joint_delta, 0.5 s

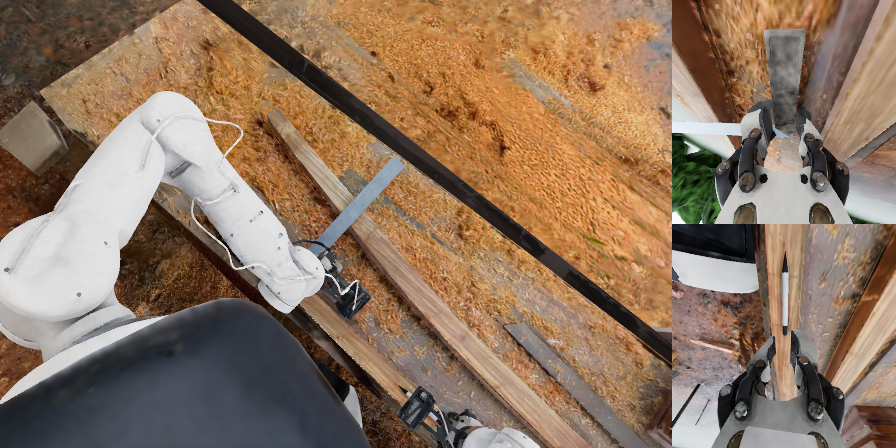R joints 20 -31 -54 -114 -46 -31 30, 275 -246 88, -6 20 -98, 98 20 -2, 20. L joints 27 -53 20 -109 59 11 -66, 290 147 24, 31 4 -95, -94 -12 -31, 29. Camera 201 -5 1071, 16 20 -97, 78 -62 0

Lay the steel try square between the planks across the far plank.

R500500500500500500500501 L499502498496500499497512
